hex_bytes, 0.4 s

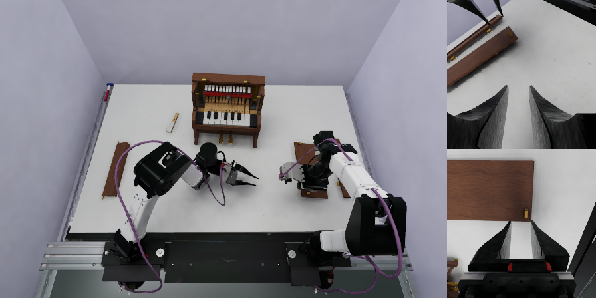R 325 890 379, -19 98 4, -1 4 -100, 28. L 123 893 399, 93 1 -38, -34 45 -83, 22. Camera 971, 1 86 51, 100 -1 0

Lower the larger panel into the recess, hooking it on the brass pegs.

8047EF7FE8107F67EEB227FF80780180A808809C47
